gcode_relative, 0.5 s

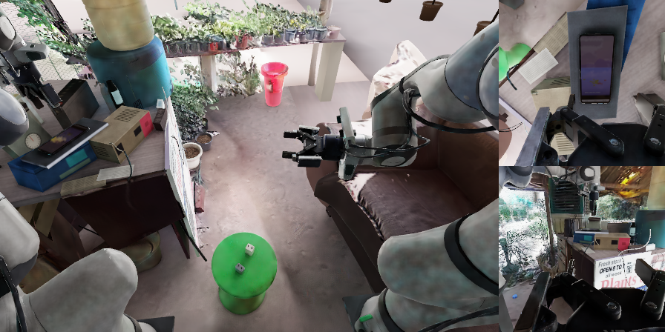R 418 -109 644, 24 97 0, 97 -24 0, 88. L 653 635 670, 0 1 -100, 48 87 1, 88. Camera -134 27 1126, 70 -5 -71, -10 -100 -3

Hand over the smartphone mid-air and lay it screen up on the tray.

T1 G91 G1 X0.0 Y0.0 Z0.0 A0.0 B0.0 C0.0 S88.0
T2 G91 G1 X0.6 Y-0.4 Z-0.1 A0.0 B0.0 C0.0 S88.0
